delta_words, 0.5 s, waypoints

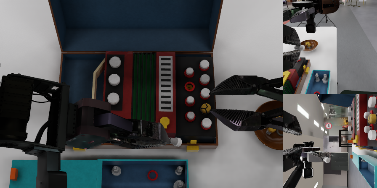R 114 643 233, -100 1 3, -3 1 -100, 26. L 27 683 181, 83 56 -1, -56 83 -1, 11. Camera 861, -1 93 36, 100 1 0

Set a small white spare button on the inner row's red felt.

R left 7 tipaway 0 close 1 L left 10 up 27 away 33 tipright 22 close 11
